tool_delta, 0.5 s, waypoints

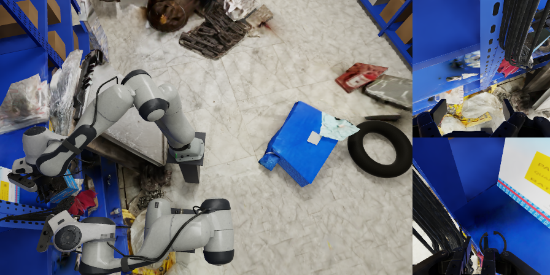R -712 1068 162, -24 78 -58, -92 2 40, 23. L -558 1063 16, -44 89 5, 8 -2 100, 87. Camera 1443, 0 92 39, 100 0 0

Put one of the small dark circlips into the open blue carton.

R503508510498500500499 L500500500
